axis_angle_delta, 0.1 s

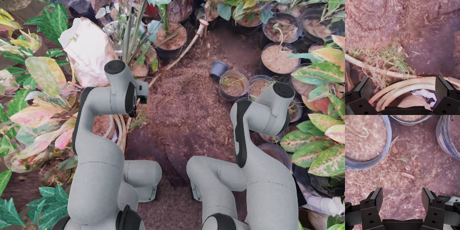R 235 -366 270, -6 -1 -100, -99 -14 6, 52. L 318 187 298, -4 0 -100, -100 0 4, 85. Camera 1 -4 1124, 31 1 -95, -1 -100 -1

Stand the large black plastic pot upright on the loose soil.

right position: -2.5 -3.0 -1.1; rotation: -0.01 0.22 0.97 2.6; gripper: 4.6
